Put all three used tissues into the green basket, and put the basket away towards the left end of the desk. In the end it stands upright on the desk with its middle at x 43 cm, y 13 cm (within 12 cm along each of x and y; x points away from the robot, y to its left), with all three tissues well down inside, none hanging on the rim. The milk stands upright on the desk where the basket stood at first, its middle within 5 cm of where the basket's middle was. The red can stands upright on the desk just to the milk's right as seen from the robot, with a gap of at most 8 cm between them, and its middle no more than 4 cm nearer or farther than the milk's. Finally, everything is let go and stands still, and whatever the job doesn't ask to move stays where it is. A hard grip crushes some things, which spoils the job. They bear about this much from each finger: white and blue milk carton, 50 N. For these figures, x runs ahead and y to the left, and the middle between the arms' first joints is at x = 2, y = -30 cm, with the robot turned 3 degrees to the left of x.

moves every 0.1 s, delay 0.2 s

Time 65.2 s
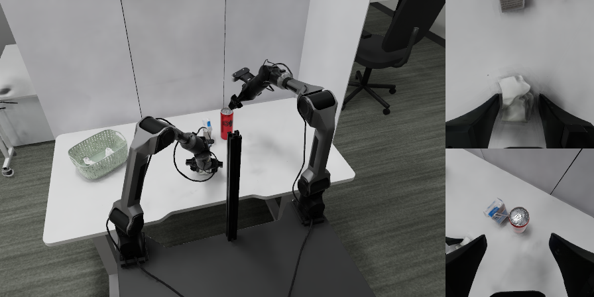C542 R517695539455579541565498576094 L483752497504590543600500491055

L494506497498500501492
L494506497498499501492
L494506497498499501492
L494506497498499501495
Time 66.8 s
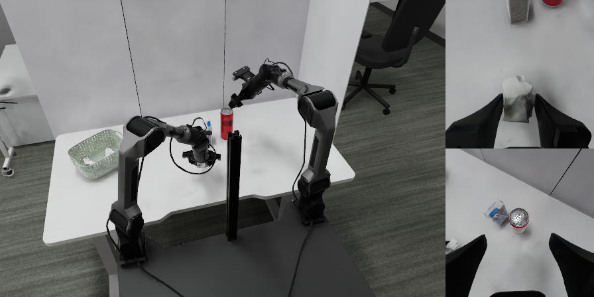C542 R517694539455579541566499575094 L481739494502591542600501492045

L501496497
L500496498
L500496498
L500497498
L500498498
L500498498
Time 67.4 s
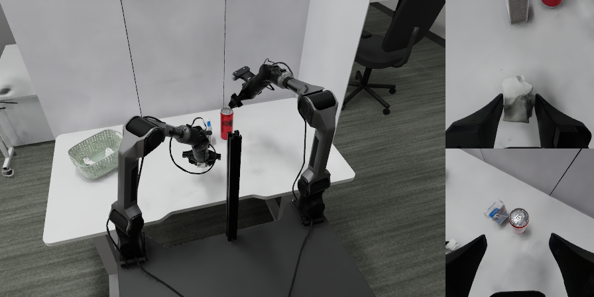C542 R517694539455579541566499575094 L481739493503591542600501492045

L500498499
L501497499
L501498499
L501498499
L501498499
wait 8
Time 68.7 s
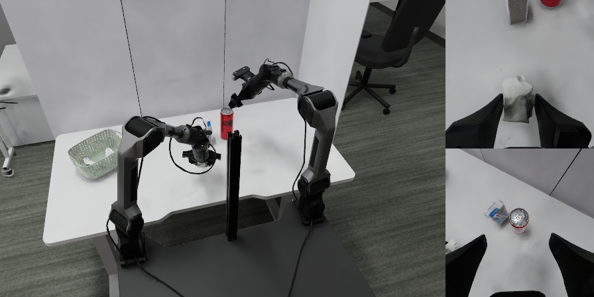C542 R517694539455579541566499575094 L481738493503591542600501492045

L490490507500498501500
L480480515500497502500
L461471527500494503500
L446468537500492504500
L434470538499491505500
L429472536499491506500
